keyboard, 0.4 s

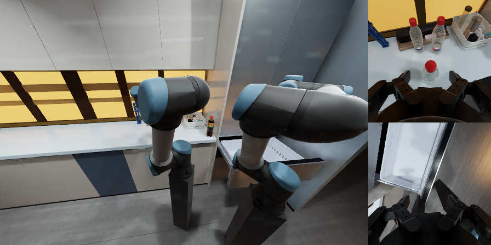R 582 364 618, 0 100 -2, 43 -1 -90, 85. L -264 383 837, 9 80 60, 99 0 -16, 85. Camera 666, 0 49 87, 100 0 0

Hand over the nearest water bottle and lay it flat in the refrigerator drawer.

L> d2 f23 w8 i3 e1
